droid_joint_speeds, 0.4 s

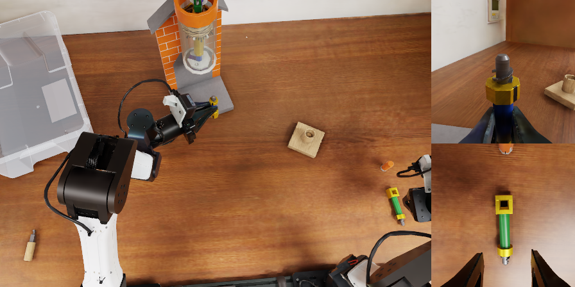R joints -58 78 50 -54 -13 -61, 165 -438 91, 26 1 -97, 6 -100 1, 35. L joints -15 126 50 77 52 -2, 425 6 115, 41 -91 0, -91 -41 4, 12. Camera 23 29 893, 37 -3 -93, -8 -100 0

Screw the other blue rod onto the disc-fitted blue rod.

[0.00, 0.00, 0.00, 0.00, 0.00, 0.00, 0.64, 0.03, 0.08, 0.10, -0.01, 0.02, 0.00, 1.00]
